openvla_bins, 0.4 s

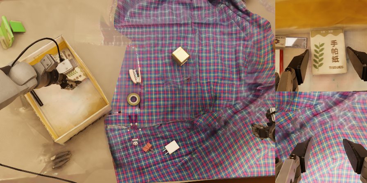R 402 110 1090, -3 -8 100, 100 -9 3, 52. L -235 -58 1258, 36 -4 93, 58 79 -19, 59. Camera 1238, 0 -23 -97

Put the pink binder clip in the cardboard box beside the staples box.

128 128 128 128 128 128 131 128 120 93 128 128 128 146
